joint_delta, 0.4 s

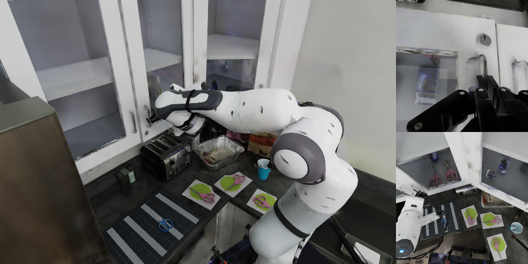R joints -1 -13 17 -128 53 165 -57, 629 162 579, 74 37 -57, -45 89 0, 9. Camera -211 460 1067, 71 -46 -54, -55 -84 0

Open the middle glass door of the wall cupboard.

R524321375366558329338491
